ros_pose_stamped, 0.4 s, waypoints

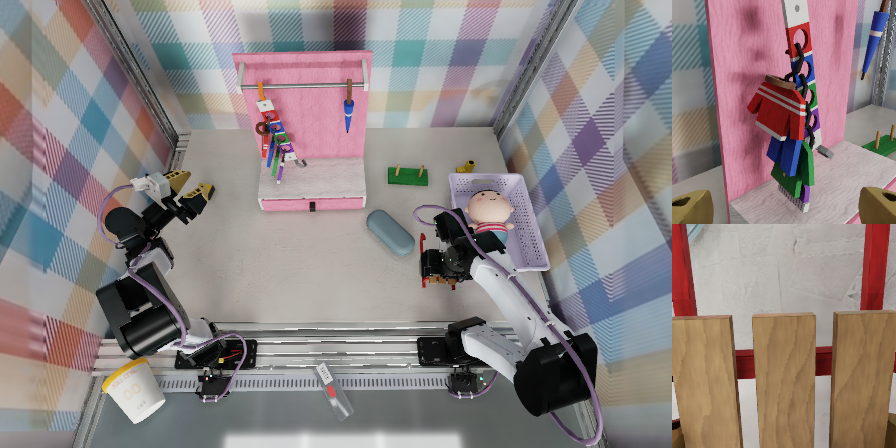R 185 -269 106, 23 -3 -97, -7 -100 1, 65. L 345 333 278, 76 -64 9, -65 -76 2, 57. Camera -161 1 954, 50 0 -87, -1 -100 -1
right_pose: {position: {x: 0.1849, y: -0.2690, z: 0.1057}, orientation: {x: 0.993, y: -0.034, z: 0.116, w: 0.010}}
right_gripper: {position: 0.0652}
left_pose: {position: {x: 0.3453, y: 0.3332, z: 0.2780}, orientation: {x: 0.635, y: -0.227, z: 0.691, w: 0.260}}
left_gripper: {position: 0.0570}

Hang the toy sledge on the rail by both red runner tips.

right_pose: {position: {x: 0.1787, y: -0.2397, z: 0.1424}, orientation: {x: 0.987, y: 0.060, z: 0.135, w: -0.059}}
right_gripper: {position: 0.0242}
left_pose: {position: {x: 0.3451, y: 0.3321, z: 0.2794}, orientation: {x: 0.635, y: -0.226, z: 0.693, w: 0.257}}
left_gripper: {position: 0.0567}
